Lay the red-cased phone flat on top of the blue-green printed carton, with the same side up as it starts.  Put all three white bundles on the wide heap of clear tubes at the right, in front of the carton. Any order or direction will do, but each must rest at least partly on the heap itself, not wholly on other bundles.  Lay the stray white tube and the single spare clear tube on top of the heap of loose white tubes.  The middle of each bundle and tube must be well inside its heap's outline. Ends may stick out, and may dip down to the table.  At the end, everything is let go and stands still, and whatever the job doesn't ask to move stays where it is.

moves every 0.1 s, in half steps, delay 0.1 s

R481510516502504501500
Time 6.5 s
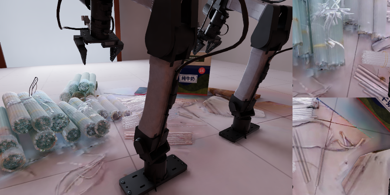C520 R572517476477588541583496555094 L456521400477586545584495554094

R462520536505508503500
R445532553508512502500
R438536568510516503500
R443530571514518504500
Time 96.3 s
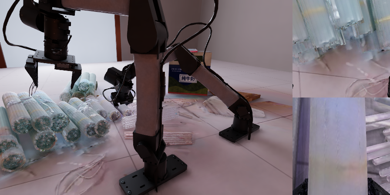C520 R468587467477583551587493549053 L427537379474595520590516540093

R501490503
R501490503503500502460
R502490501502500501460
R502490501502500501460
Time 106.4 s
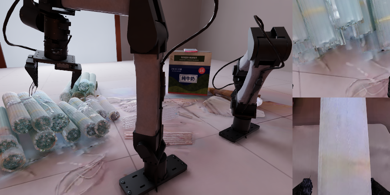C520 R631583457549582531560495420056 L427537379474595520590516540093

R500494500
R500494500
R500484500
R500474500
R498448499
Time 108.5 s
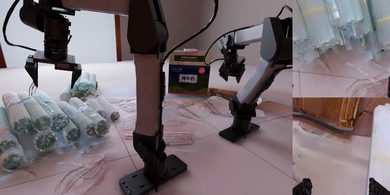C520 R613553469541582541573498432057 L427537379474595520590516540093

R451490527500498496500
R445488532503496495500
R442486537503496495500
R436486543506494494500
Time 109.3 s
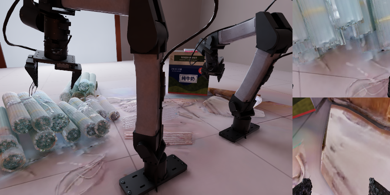C520 R593554480535582546582497443057 L427537379474595520590516540093

R436484548509492496500
R430488546508490495500
R430486546508490495500
R422486548509490496500
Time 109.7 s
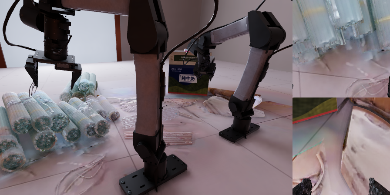C520 R583554486531581550586497450057 L427537379474595520590516540093

R443488536509494496500
R443490533508494495500
R435490533508492495500
R420490540508488495500
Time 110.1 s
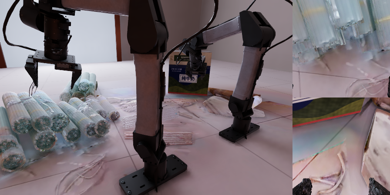C520 R573554491527580553590498456057 L427537379474595520590516540093

R434492532507490497500
R434492528508490495500
R428492526506488494500
R412494529506484494500
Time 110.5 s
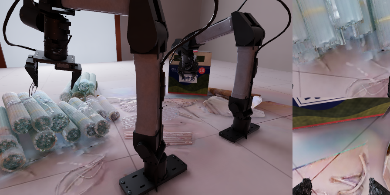C520 R562554496523579557593500463057 L427537379474595520590516540093

R430496523506486494500
R431498517507486492500
R425496515507484492500
R407494518507480492500
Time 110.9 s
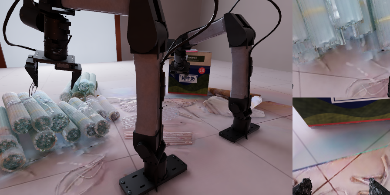C520 R551555499517578560596501471057 L427537379474595520590516540093

R425496515507484492500
R428498510505484491500
R424500506505484491500
R409500503507480492500
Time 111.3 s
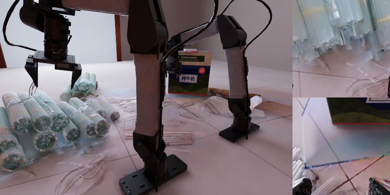C520 R539555501511577563598501481057 L427537379474595520590516540093

R425502501505484491500
R426504495505484491500
R421500495507484492500
R408502489507482492500
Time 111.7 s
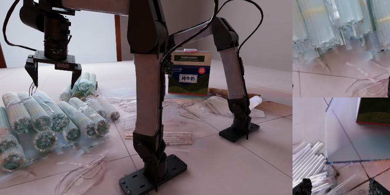C520 R527555501505576565600501491057 L427537379474595520590516540093

R425504489505484491500
R427506486505484491500
R427506482505484491500
R414504476507482492500
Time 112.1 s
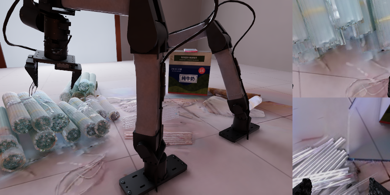C520 R515555499499575566600501500057 L427537379474595520590516540093

R427506477507484492500
R430510472505484491500
R429508471505486491500
R417506466507484492500
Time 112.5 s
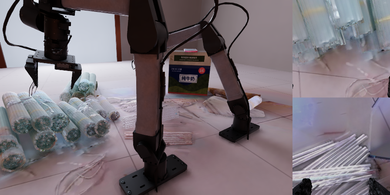C520 R503555495492574567599501510057 L427537379474595520590516540093

R434510467505486491500
R439516461505486489500
R439516461505486489500
R429514455506484490500
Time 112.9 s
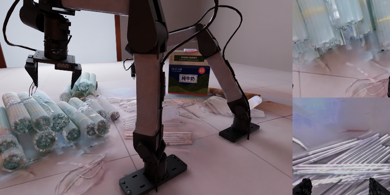C520 R492554490485572568598502519057 L427537379474595520590516540093

R443518456506486487500
R446520451504486486500
R447520449504486486500
R441520443506486487500
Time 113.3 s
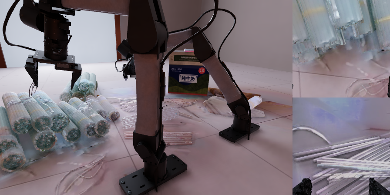C520 R481554484478571567596503528057 L427537379474595520590516540093

R453522450505488484500
R453526446505488484505
R453530446505490484505
R448534438505488484500
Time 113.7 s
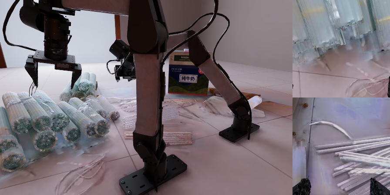C520 R471554476473570566593503536060 L427537379474595520590516540093

R460534446505490484500
R465548446505492484500
R468556453505494484500
R466558456504496486500
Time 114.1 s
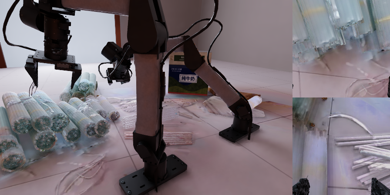C520 R463556468468569565591502542061 L427537379474595520590516540093

R469558458504496486500
R483548466504498486500
R492544474506500487500
R496540479505502489500
